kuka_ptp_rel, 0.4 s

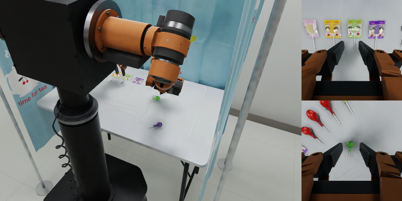R joints 139 -106 -89 -51 -12 101 46, 504 -131 74, 0 -1 -100, -60 -80 0, 44. L joints -118 -93 144 -77 -9 86 -52, 568 158 66, 26 -1 -97, -2 -100 0, 37. Camera -544 -562 902, 71 33 -63, 43 -90 1

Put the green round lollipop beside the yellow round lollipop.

R: PTP_REL {A1 -0.40, A2 -0.18, A3 0.23, A4 0.60, A5 -0.49, A6 -1.25, A7 3.68}
R: GRIP(46.5)
L: GRIP(37.9)
